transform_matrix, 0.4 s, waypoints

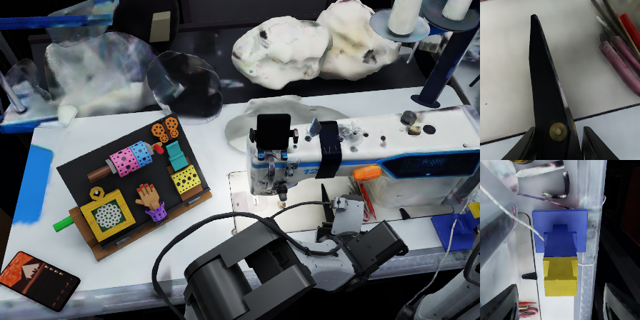R 219 -432 166, 1 -1 -100, -100 2 -1, 60. L 250 -144 41, 74 -17 -65, -23 -97 -1, 31. Camera -95 109 820, 58 -7 -81, -13 -99 0
right matrix: -0.015 -1.000 0.007 0.219 -1.000 0.015 -0.009 -0.432 0.009 -0.007 -1.000 0.166; gripper: 0.060
left matrix: 0.634 -0.230 0.738 0.250 -0.156 -0.973 -0.170 -0.144 0.758 -0.007 -0.653 0.041; gripper: 0.031

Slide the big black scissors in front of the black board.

right matrix: -0.015 -1.000 0.007 0.219 -1.000 0.015 -0.007 -0.431 0.007 -0.007 -1.000 0.166
left matrix: 0.623 -0.229 0.748 0.250 -0.142 -0.973 -0.180 -0.144 0.769 0.006 -0.639 0.048; gripper: 0.012
